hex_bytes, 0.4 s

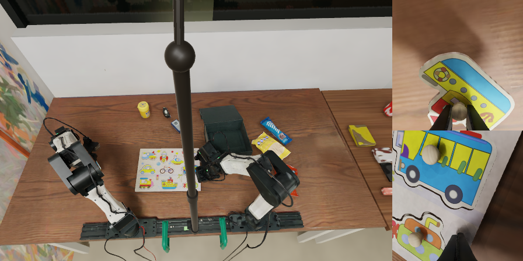R 18 978 406, -42 90 8, 86 38 33, 0. L -474 936 437, 1 100 0, 99 -1 -17, 12. Camera 997, 0 82 57, 100 0 0

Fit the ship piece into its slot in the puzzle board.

800800800800800800FFF870A637EF7E8802BB8FFF
